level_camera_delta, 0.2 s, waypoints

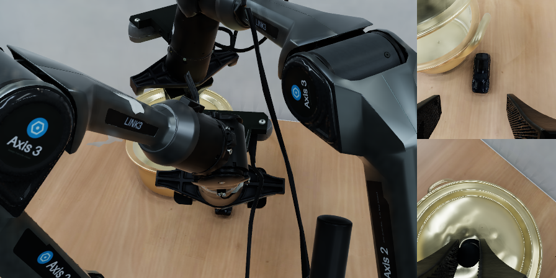R -46 443 665, -19 93 32, 86 0 51, 22. L 18 516 534, 4 82 57, 100 0 -7, 70. Camera 590, 0 62 79, 100 0 0

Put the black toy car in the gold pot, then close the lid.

R538477504501504501478 L500500500500500500499
